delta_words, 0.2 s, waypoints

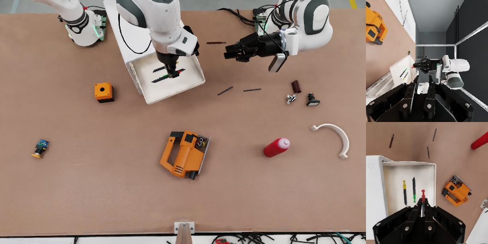R -51 710 448, 2 100 2, 38 1 -92, 11. L 153 631 482, -98 0 -20, 0 -100 -1, 30. Camera 1010, -1 94 34, 100 1 0

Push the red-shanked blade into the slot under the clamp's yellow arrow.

R right 5 up 15 near 1 tipaway 1 tipright 1 close 11 L right 0 open 1
